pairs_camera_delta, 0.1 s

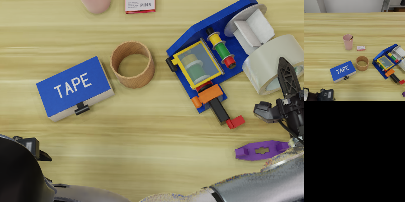R 235 -64 793, -20 -94 29, 29 23 93, 19. L -198 129 829, 68 30 67, -12 -86 50, 40. Camera 877, -14 -30 -94

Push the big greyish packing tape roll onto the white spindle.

R: position x=-5 y=-7 z=+4 rotation rx=+0.0 ry=-0.1 rz=+0.1 grip=-19 | L: position x=+0 y=+0 z=+0 grip=+1
